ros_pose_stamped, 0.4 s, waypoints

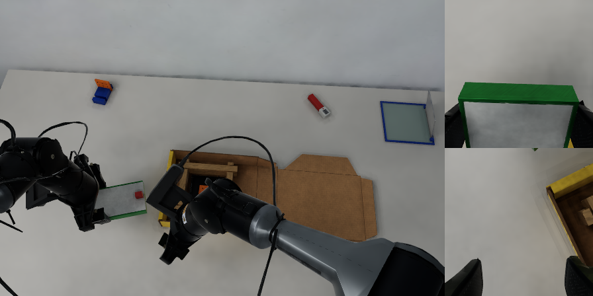R 191 68 99, 1 36 -93, 89 -43 -15, 52. L 240 224 110, 3 -17 -98, 95 30 -2, 67. Camera 14 -31 821, 45 3 -89, 6 -100 0
right_pose: {position: {x: 0.1910, y: 0.0677, z: 0.0985}, orientation: {x: -0.839, y: -0.512, z: -0.102, w: 0.153}}
right_gripper: {position: 0.0524}
left_pose: {position: {x: 0.2398, y: 0.2240, z: 0.1102}, orientation: {x: 0.589, y: 0.803, z: -0.060, w: 0.063}}
left_gripper: {position: 0.0665}

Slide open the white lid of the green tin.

right_pose: {position: {x: 0.1690, y: 0.0719, z: 0.1010}, orientation: {x: -0.771, y: -0.596, z: -0.139, w: 0.173}}
right_gripper: {position: 0.0578}
left_pose: {position: {x: 0.1850, y: 0.1822, z: 0.0952}, orientation: {x: 0.672, y: 0.735, z: -0.064, w: 0.059}}
left_gripper: {position: 0.0558}
